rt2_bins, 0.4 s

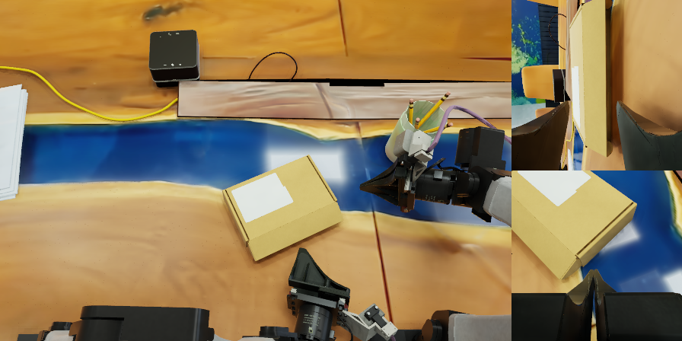R 286 -220 98, 33 88 -34, 93 -36 -2, 0. L 152 -99 55, 92 -31 -24, -28 -11 -95, 47. Camera -7 1 729, 46 -1 -89, -1 -100 1

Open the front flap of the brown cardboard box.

0 128 128 128 129 128 128 255 136 132 123 128 128 128 118
